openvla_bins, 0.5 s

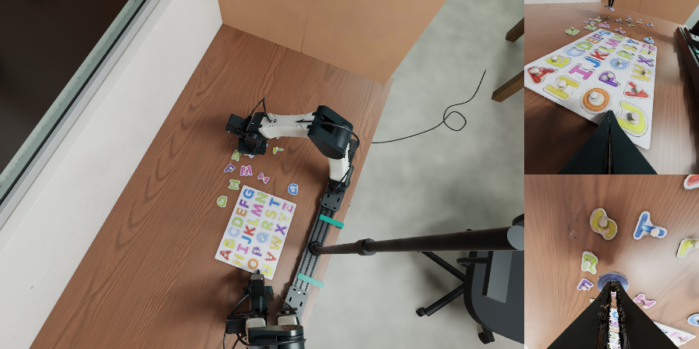R -48 -93 1121, -14 23 96, 99 11 12, 8. L -12 361 1036, 1 -71 71, 99 -10 -10, 0. Camera 1115, 0 -29 -96

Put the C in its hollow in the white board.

121 154 115 135 111 58 0 128 128 128 128 128 128 0
